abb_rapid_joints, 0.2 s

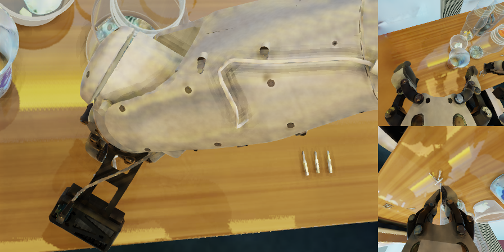R joints -166 110 131 -78 -32 -38 27, 298 90 38, 0 1 -100, 52 86 1, 2. L joints 109 -80 -121 -134 51 -29 -61, 358 335 218, 79 -24 -57, -27 -96 2, 120. Camera 138 193 847, 21 -23 -95, -5 -97 22
T_ROB_R: MoveAbsJ [-166.4,109.8,131.1,-78.0,-31.8,-37.6,26.5], vmax, fine, tool0;
T_ROB_R: g_MoveTo 2.2;
T_ROB_L: MoveAbsJ [109.0,-80.5,-121.3,-133.9,50.9,-28.7,-60.7], vmax, fine, tool0;
T_ROB_L: g_MoveTo 120.2;

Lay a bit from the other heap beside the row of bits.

T_ROB_R: MoveAbsJ [-163.2,105.2,130.0,-85.1,-39.3,-36.8,22.1], vmax, fine, tool0;
T_ROB_R: g_MoveTo 0.0;
